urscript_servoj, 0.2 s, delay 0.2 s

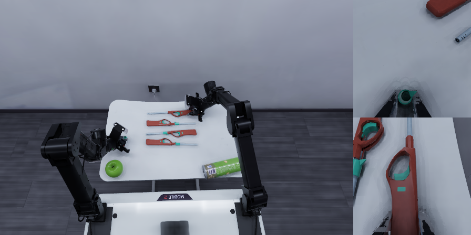R joints 11 152 117 -42 -45 -76, 497 -93 14, 0 72 -69, 100 0 1, 30. L joints 2 114 29 36 25 29, 351 245 13, 58 -40 -71, -57 -82 0, 14. Camera -96 -13 996, 50 -1 -87, -4 -100 -1
servoj([0.1867, 2.6523, 2.0439, -0.7351, -0.7808, -1.3246]) # right
rq_move(169) # right
servoj([0.0425, 1.9854, 0.4997, 0.6253, 0.4294, 0.5033]) # left
rq_move(215) # left

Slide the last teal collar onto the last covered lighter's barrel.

rq_move(208) # right
servoj([0.0086, 1.8565, 0.6236, 0.2307, 0.3556, 0.6622]) # left
rq_move(255) # left
